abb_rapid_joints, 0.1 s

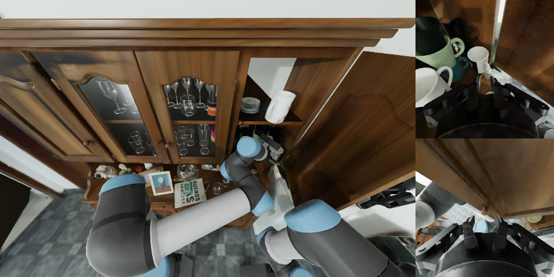R joints -242 -96 64 -9 -85 -134, 216 -385 561, -28 70 -66, 86 -13 -50, 51. L joints -242 -86 91 -143 -84 -5, 452 -212 465, 43 -60 -67, -82 -58 0, 26. Camera 17 81 960, 75 6 -66, 8 -100 0
T_ROB_R: MoveAbsJ [-241.9,-95.8,63.7,-9.4,-85.4,-134.4], vmax, fine, tool0;
T_ROB_R: g_MoveTo 51.1;
T_ROB_L: MoveAbsJ [-242.3,-86.0,91.2,-142.7,-84.3,-4.9], vmax, fine, tool0;
T_ROB_L: g_MoveTo 25.6;

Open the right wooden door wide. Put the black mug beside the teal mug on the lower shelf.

Stop;
